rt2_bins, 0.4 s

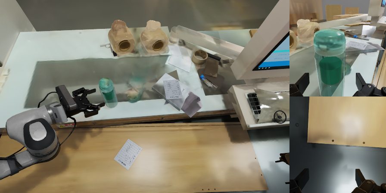R 175 -627 80, 0 10 -99, 100 -1 0, 88. L 570 211 240, 49 -82 -30, -86 -51 -1, 88. Camera 174 53 893, 50 -7 -86, -10 -99 3

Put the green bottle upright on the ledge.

0 128 128 128 128 128 128 1 143 103 118 128 128 128 1
